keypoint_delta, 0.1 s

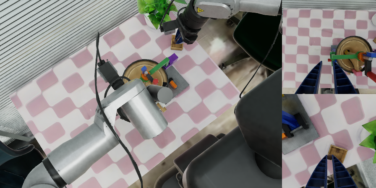R 154 1018 491, -24 97 -6, -24 0 97, 10. L -71 811 208, -26 90 35, 78 -2 62, 24. Camera 1120, 0 97 25, 100 0 0

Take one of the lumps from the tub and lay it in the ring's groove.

R472449484506501500501501476 L500500500497500497504500503
